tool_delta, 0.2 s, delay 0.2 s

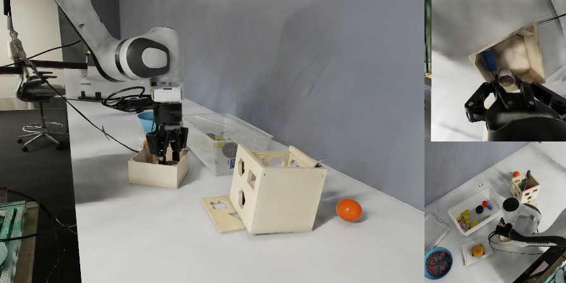R -100 309 734, 6 99 -13, 57 7 82, 49. Camera 356, 2 31 95, 100 -5 0

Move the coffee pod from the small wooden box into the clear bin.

R501501478501500500460
